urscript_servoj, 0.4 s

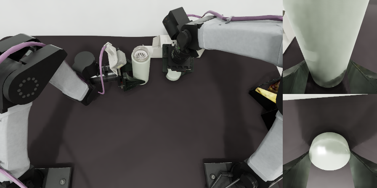R joints 25 117 80 -37 8 27, 369 -146 20, 29 -2 -96, -5 -100 0, 60. L joints -26 136 50 84 54 0, 354 -14 36, 18 -98 -2, -98 -18 2, 60. Camera 54 0 549, 39 -3 -92, -3 -100 2
servoj([0.4323, 2.0477, 1.3879, -0.6526, 0.1389, 0.4682]) # right
rq_move(80) # right
servoj([-0.4484, 2.3666, 0.8668, 1.4658, 0.9426, 0.0083]) # left
rq_move(79) # left

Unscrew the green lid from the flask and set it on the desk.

servoj([0.4323, 2.0477, 1.3866, -0.6526, 0.1445, 0.4696]) # right
rq_move(184) # right
rq_move(199) # left
